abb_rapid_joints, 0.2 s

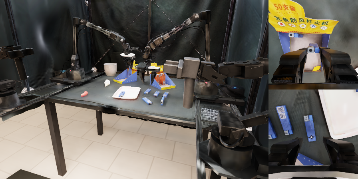R joints 2 7 25 0 55 -79, -9 -114 65, 0 3 -100, 15 99 3, 46. L joints 23 7 17 15 50 -47, 199 93 115, 28 -17 -95, -49 -87 2, 24. Camera -979 -378 350, 89 33 -32, 35 -94 0
T_ROB_R: MoveAbsJ [2.1,6.9,25.4,-0.3,54.7,-79.1], vmax, fine, tool0;
T_ROB_R: g_MoveTo 45.9;
T_ROB_L: MoveAbsJ [23.3,7.4,17.0,15.1,50.2,-46.6], vmax, fine, tool0;
T_ROB_L: g_MoveTo 23.7;

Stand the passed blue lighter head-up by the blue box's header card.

T_ROB_R: MoveAbsJ [2.5,8.1,26.9,-0.1,53.7,-81.8], vmax, fine, tool0;
T_ROB_R: g_MoveTo 47.2;
T_ROB_L: MoveAbsJ [24.1,8.8,16.6,15.6,48.9,-47.0], vmax, fine, tool0;
T_ROB_L: g_MoveTo 0.0;
